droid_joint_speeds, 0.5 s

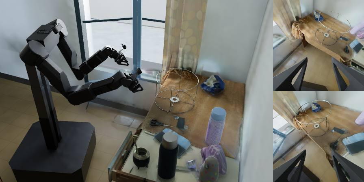R joints -45 9 2 -68 -32 23 70, 756 -155 281, 62 49 -62, 49 -85 -18, 70. L joints 26 7 -9 104 -10 23 -79, 638 148 282, 79 6 -61, 22 -96 18, 68. Torso joints 60. Base. Camera 860 -1568 1210, -7 82 -56, 100 9 0

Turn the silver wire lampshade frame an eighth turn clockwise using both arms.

[0.00, 0.00, 0.00, 0.00, 0.00, 0.00, 0.00, 0.30, 0.00, 0.00, 0.00, 0.00, 0.00, 0.00, 0.00, 0.30, 0.000, 0.047, 0.010, 0.000]
